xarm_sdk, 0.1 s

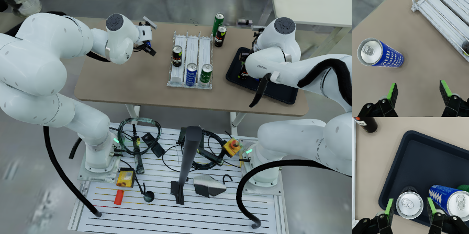R 409 -309 124, 35 -1 -94, -1 -100 0, 62. L 476 229 99, 47 -17 -86, -55 -82 -14, 84. Camera -305 16 907, 43 3 -90, 8 -100 1
right.set_servo_cartesian([408.9, -308.6, 123.9, 179.8, -20.4, -0.3])
right.set_gripper_position(627)
left.set_servo_cartesian([476.0, 229.1, 99.1, -170.7, -28.8, -38.3])
left.set_gripper_position(844)

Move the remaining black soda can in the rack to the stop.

right.set_servo_cartesian([399.5, -306.2, 150.2, 180.0, -20.0, -0.1])
right.set_gripper_position(623)
left.set_gripper_position(850)
